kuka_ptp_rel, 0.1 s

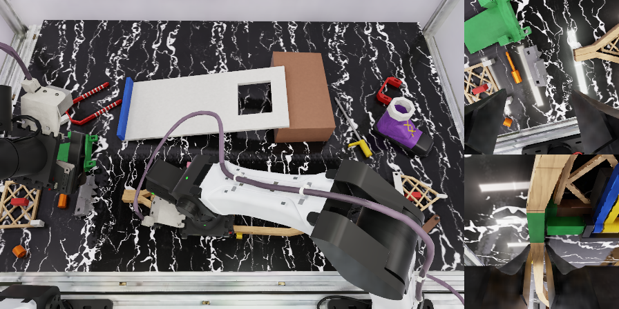R joints 62 118 82 -54 0 -26, 173 -10 14, 0 -2 -100, 100 -4 0, 13. L joints -3 62 55 -52 7 12, 240 287 157, 51 -14 -85, -28 -96 -1, 76. Camera -10 -11 724, 45 -1 -89, 0 -100 1

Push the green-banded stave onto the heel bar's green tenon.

R: PTP_REL {A1 0.04, A2 -0.07, A3 -0.10, A4 0.06, A5 0.08, A6 0.01}
R: GRIP(0.0)
L: GRIP(71.9)
